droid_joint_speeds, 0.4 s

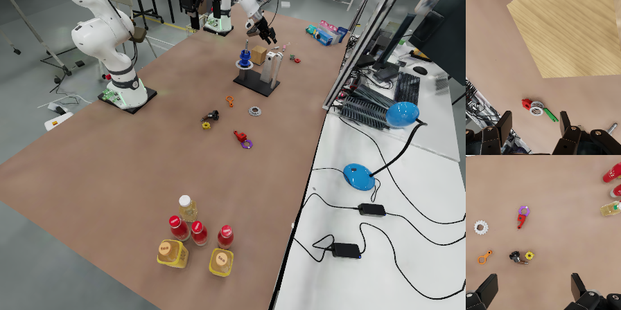R joints -2 -9 -3 -93 0 90 2, 517 -570 532, 7 -2 -100, -11 -99 1, 90. L joints -35 10 3 -141 94 148 -1, 496 311 123, 65 22 -73, -72 49 -50, 62. Camera 834 -1081 767, -20 53 -83, 89 44 6

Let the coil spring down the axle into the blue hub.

[0.00, 0.00, 0.00, 0.00, 0.00, 0.00, 0.00, 0.01, 0.24, 0.21, 0.14, 0.24, -0.23, 0.40, 0.22, 0.32]
